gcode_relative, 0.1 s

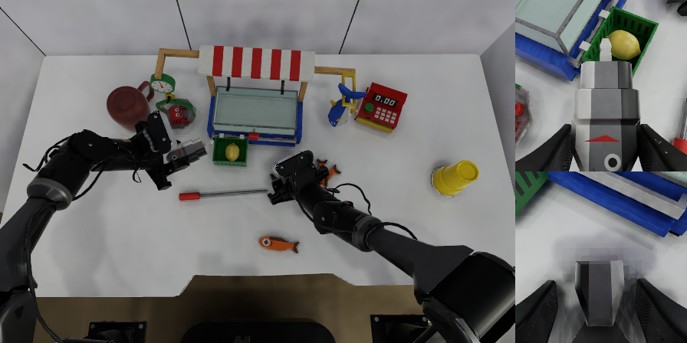R 367 -70 12, 62 33 -71, 46 -89 0, 56. L 385 166 91, 29 -52 -80, -92 -38 -9, 46. Camera 127 2 757, 31 -1 -95, -2 -100 0

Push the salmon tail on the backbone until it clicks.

T2 G91 G1 X0.0 Y0.0 Z0.0 A0.0 B0.0 C0.0 S35.3
